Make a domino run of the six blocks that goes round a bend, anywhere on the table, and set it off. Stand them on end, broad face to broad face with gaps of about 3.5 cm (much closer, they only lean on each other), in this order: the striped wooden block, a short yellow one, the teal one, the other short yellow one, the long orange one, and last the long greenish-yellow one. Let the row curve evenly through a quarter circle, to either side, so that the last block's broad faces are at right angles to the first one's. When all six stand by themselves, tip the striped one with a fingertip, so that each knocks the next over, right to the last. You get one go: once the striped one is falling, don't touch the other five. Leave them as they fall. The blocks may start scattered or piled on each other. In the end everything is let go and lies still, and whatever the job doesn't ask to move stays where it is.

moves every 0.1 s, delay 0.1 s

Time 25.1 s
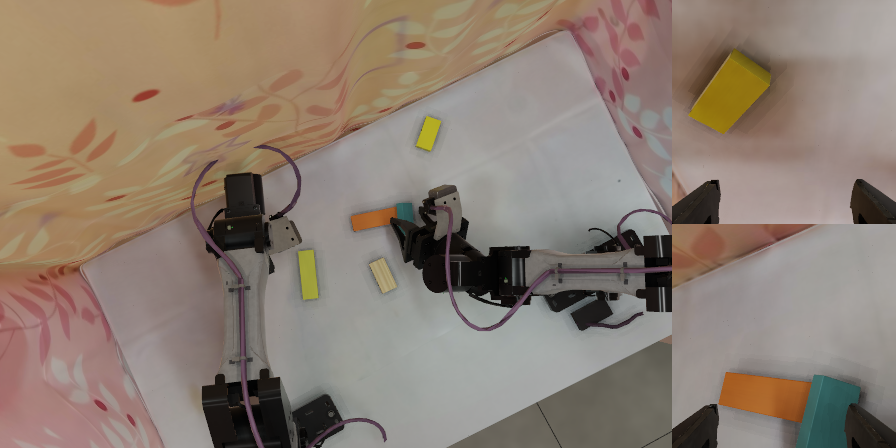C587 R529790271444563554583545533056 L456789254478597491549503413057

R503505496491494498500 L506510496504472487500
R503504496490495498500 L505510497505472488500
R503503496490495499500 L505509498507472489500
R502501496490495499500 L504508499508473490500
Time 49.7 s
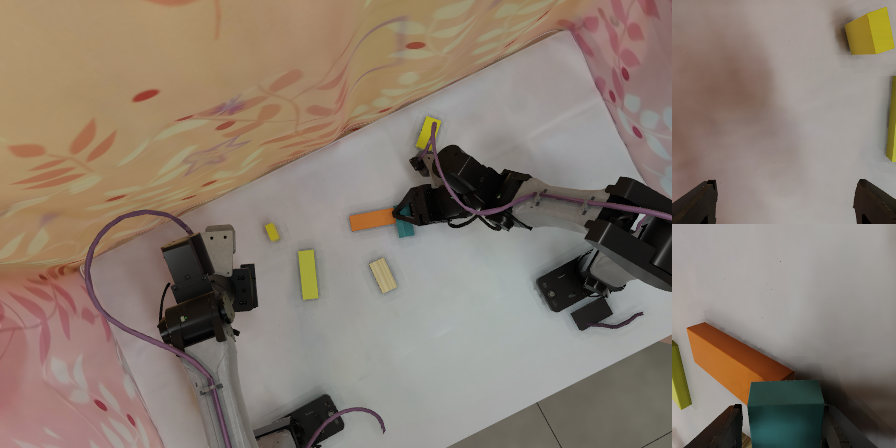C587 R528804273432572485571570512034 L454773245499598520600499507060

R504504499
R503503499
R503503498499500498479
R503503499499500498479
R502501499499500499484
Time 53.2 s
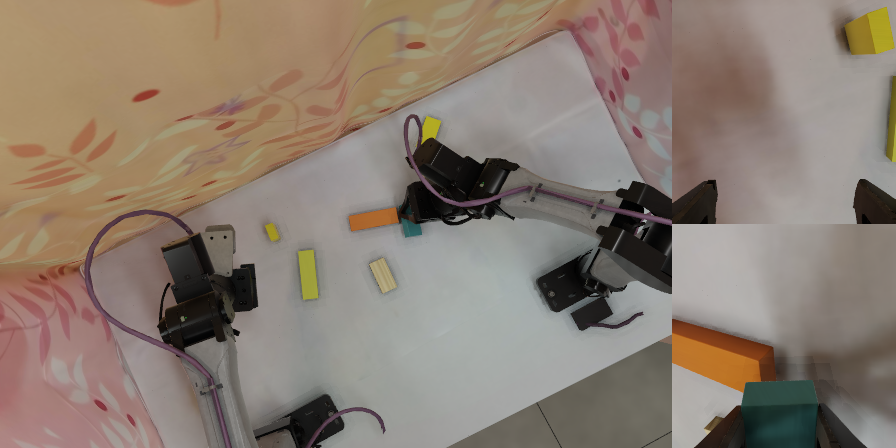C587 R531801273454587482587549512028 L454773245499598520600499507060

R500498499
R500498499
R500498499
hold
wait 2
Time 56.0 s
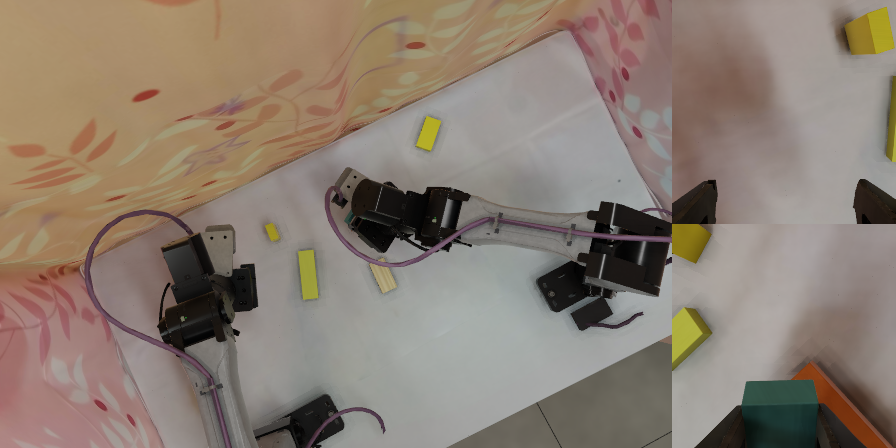C587 R507790269451587503551526582028 L454773245499598520600499507060

R478496504518487515490
R477495504517487516490
R476494503516487517490
R476494503516487518490
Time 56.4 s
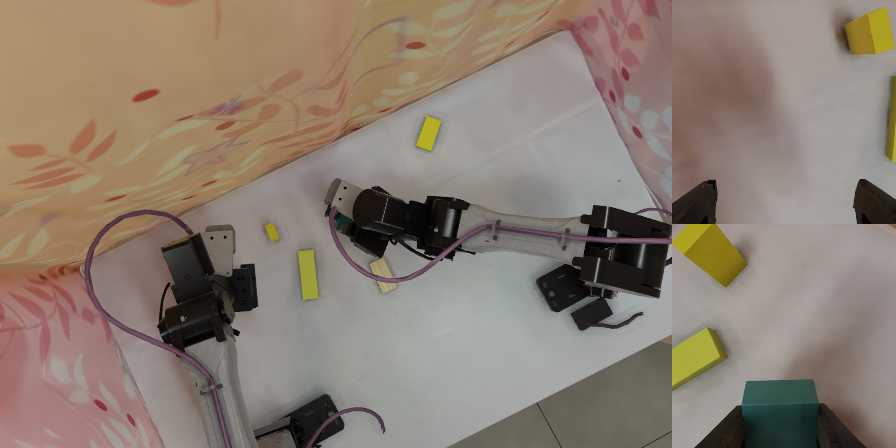C587 R501790268439579506536521591028 L454773245499598520600499507060

R477494502515487519490
R478496501514487519490
R478499499512487519490
R478501498511487519490
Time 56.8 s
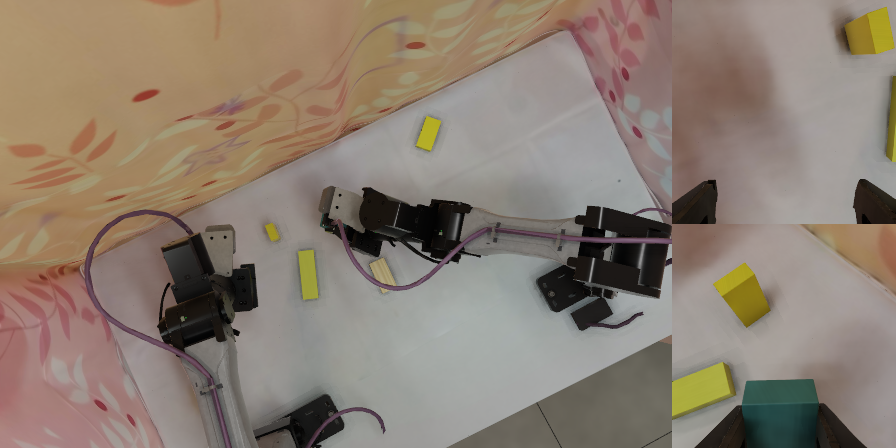C587 R495787268425566507521514597028 L454773245499598520600499507060

R481503498509487519490
R483502498509487519490
R484500498508487520490
R485499500507487521490
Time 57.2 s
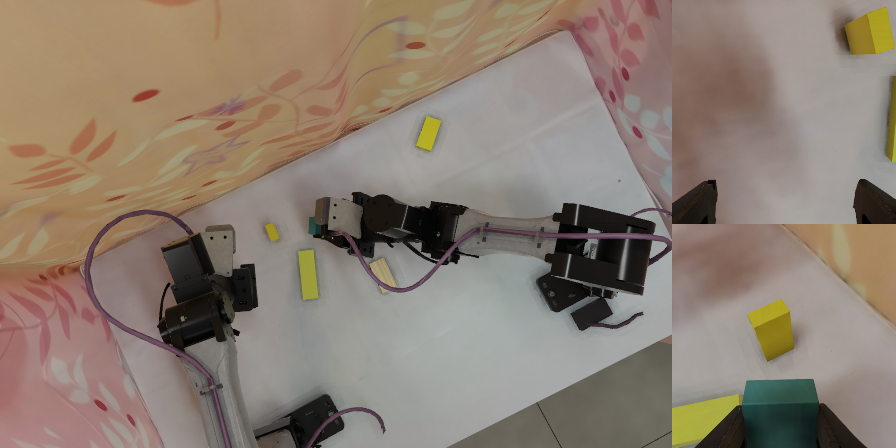C587 R489787266415552501506509599028 L454773245499598520600499507060

R487499501506488521490
R489499500505488521490
R490498500505488522490
R492497500504489523490
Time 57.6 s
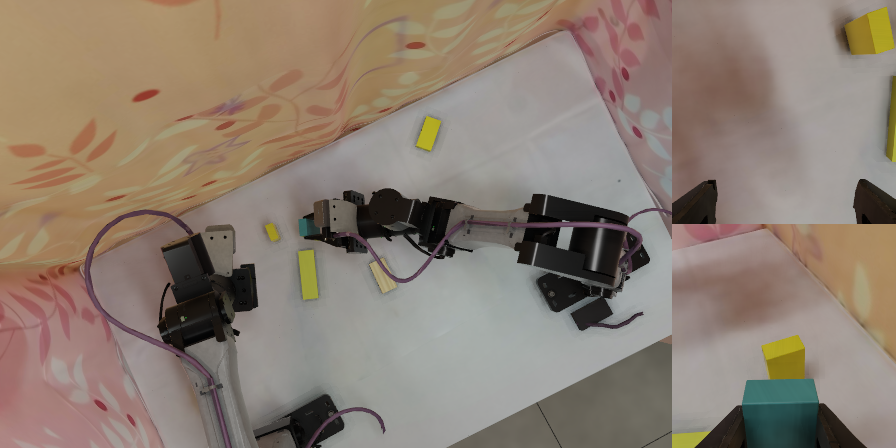C587 R484787265406534490491505600028 L454773245499598520600499507060

R494501502503493522490
R495504503502496521490
R496507503501500515490
R497506504501503510490
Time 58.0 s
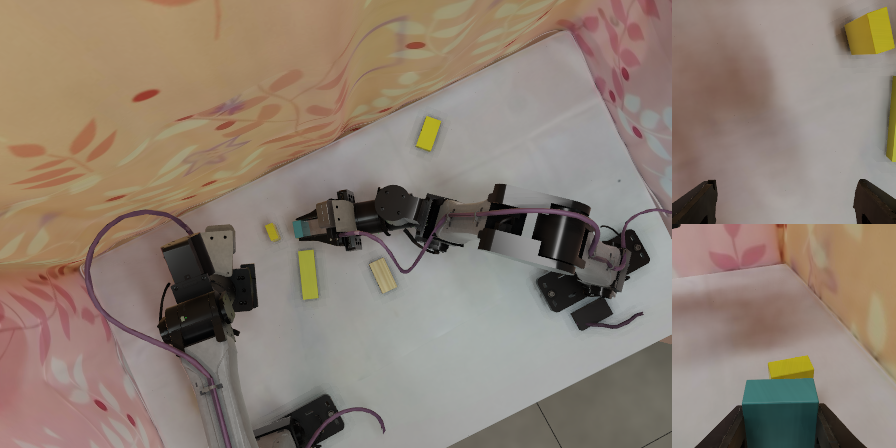C587 R482790265403521485485502599028 L454773245499598520600499507060

R496502505501505507490
R496503507501506506490
R497510506500506503490
R498515505499507501490
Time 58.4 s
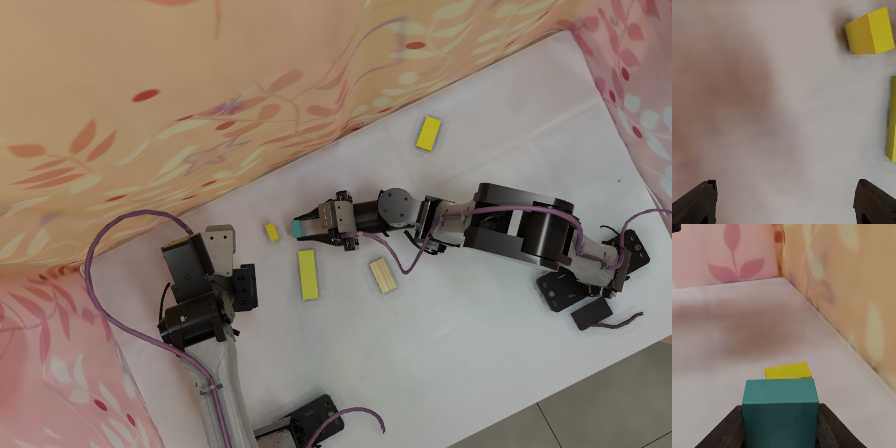C587 R481790265402514486486500599028 L454773245499598520600499507060

R498516505499507500490
R498513505500506501490
R499510506500505501490
R501509507500505501490
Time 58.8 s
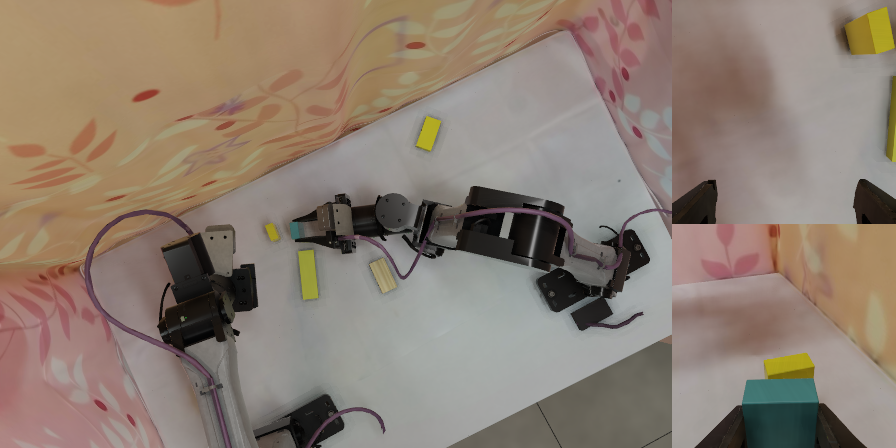C587 R480792265402515489489500599028 L454773245499598520600499507060

R501507506500504501490
R501508506500504500490
R501508505499503500490
R501508504
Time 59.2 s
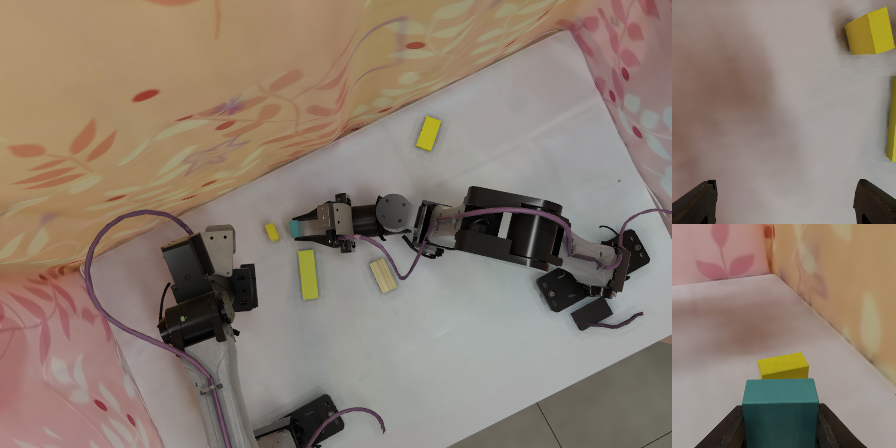C587 R480793266401514491490500600028 L454773245499598520600499507060

R501504503
R500500502
R500498501
hold
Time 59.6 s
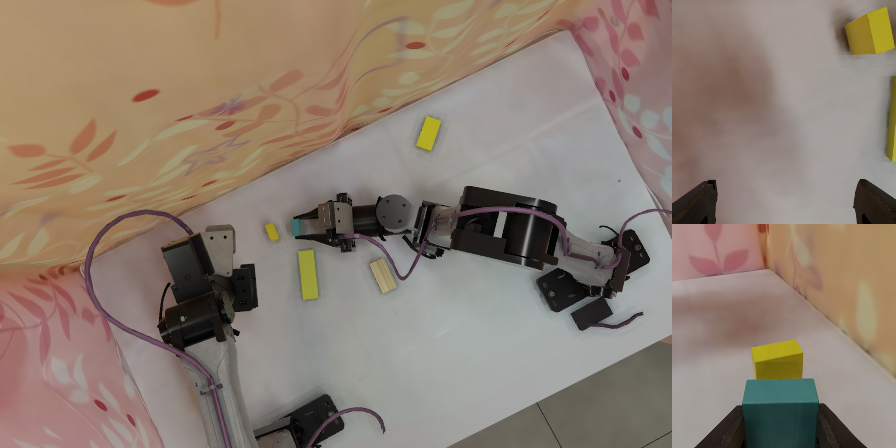C587 R481794266401514492492501600028 L454773245499598520600499507060

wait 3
R501503502
R501506503
R501507503
R501510502
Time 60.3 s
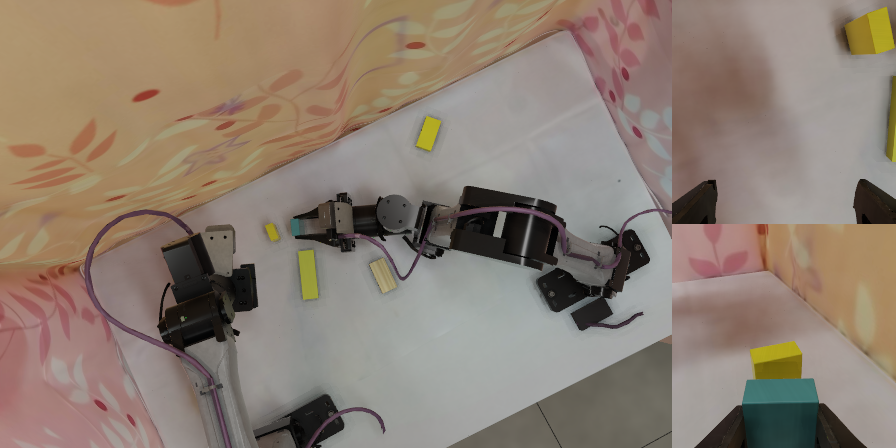C587 R481795266401514492492501600028 L454773245499598520600499507060

R501509502
R500507502
R500503502
R500502502
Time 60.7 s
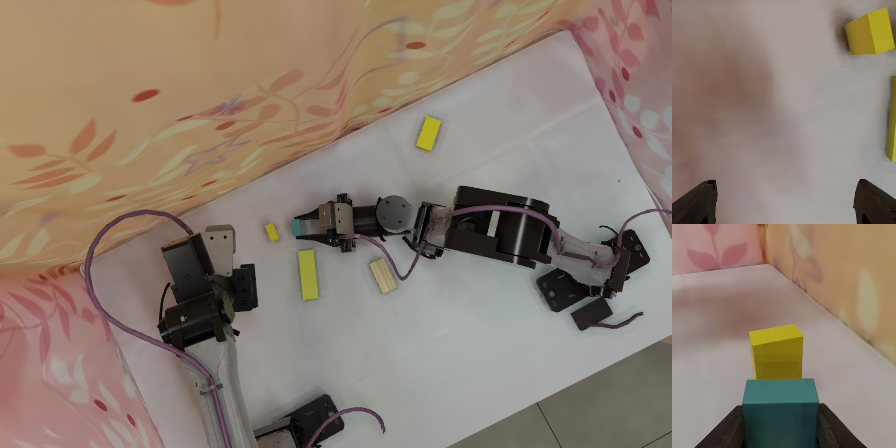C587 R481797266401514492492501600028 L454773245499598520600499507060

R501502502
R501502502
R501502502
R501502502
R501502502
hold
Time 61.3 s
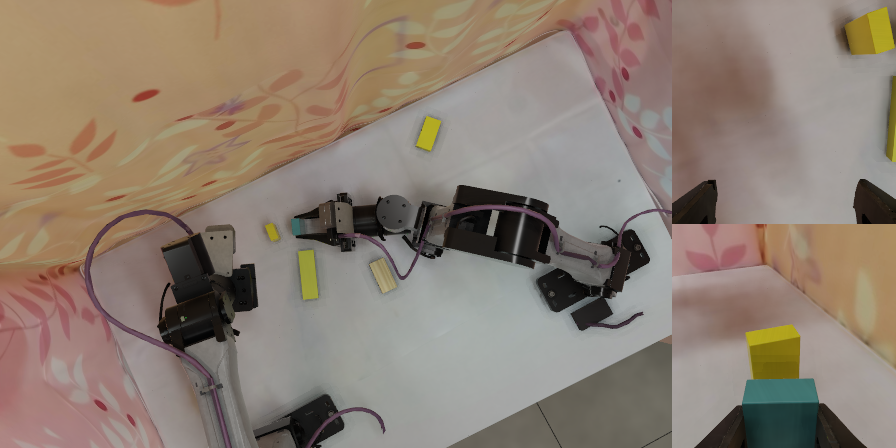C587 R481797267401514493493501600028 L454773245499598520600499507060

hold
hold
R500502499
R500502499
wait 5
R500501499501500499533
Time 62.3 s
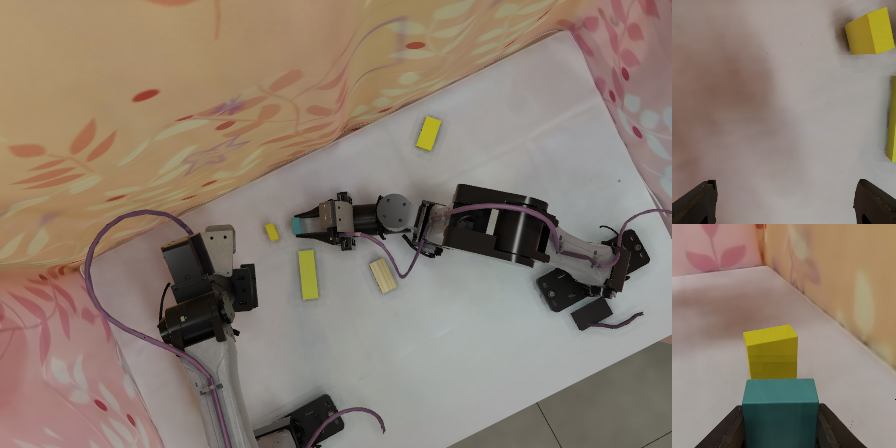C587 R481797267401513492492501600028 L454773245499598520600499507060

R500501499501500499533
R500500500500500499523
hold
R504483502 L510502503500503500500
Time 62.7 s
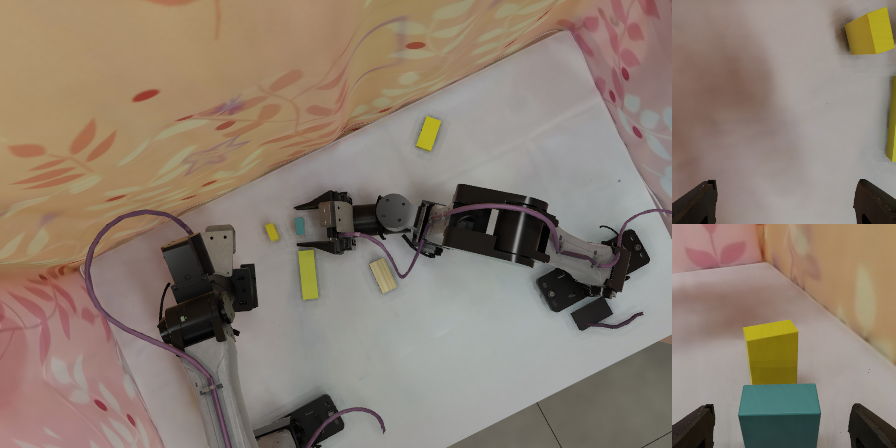C587 R481798267401515492492501600060 L454773245499598520600499507060

R508468505 L519504507500507500500
R510461506 L521505508500508500500
R517454512502505503500 L521506508501511500500
R525460516502510503500 L518507508501514500500
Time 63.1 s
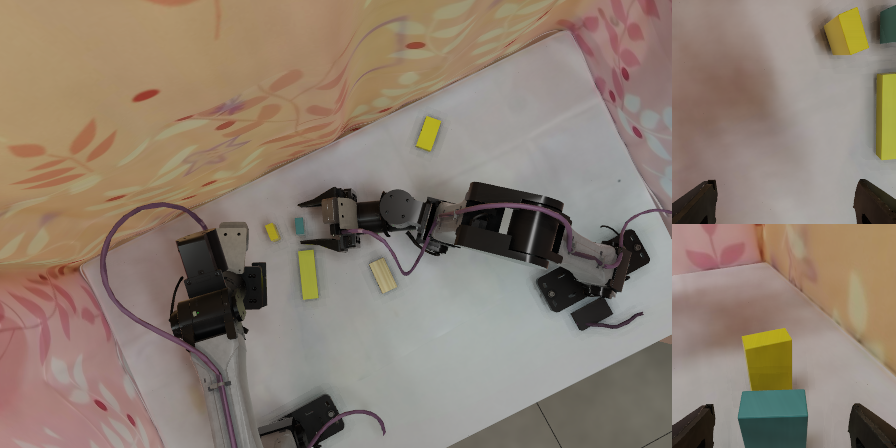C587 R483793268402516492493502600060 L459773246500598520600500500060

R531471519501513500500 L518508508501516499500
R534476524501516498500 L521509509500518499500
R535476528500518497500 L523509510500519499500
R537478529500518495500 L525508510501519499500
